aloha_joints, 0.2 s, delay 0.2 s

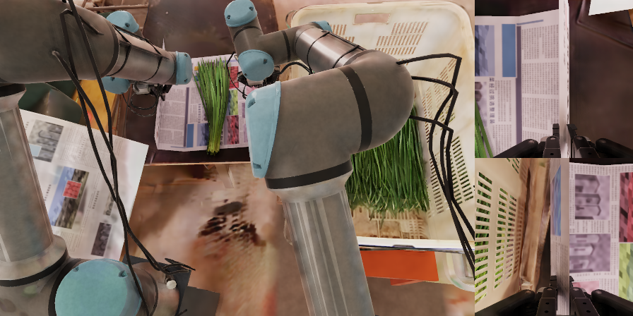R joints 116 -28 63 -123 -97 12, 667 156 77, 3 -13 -99, -24 96 -13, 11. L joints 97 -47 104 -147 -90 -8, 584 481 79, 0 1 -100, -25 97 1, 12. Camera 51 -7 962, 37 19 -91, 23 -97 -11
[1.687, -0.816, 1.809, -2.563, -1.564, -0.131, 0.13, 2.016, -0.492, 1.097, -2.144, -1.702, 0.211, 0.13]

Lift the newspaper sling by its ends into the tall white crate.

[1.672, -0.890, 1.814, -2.494, -1.573, -0.144, 0.00, 2.009, -0.552, 1.114, -2.118, -1.629, 0.200, 0.00]
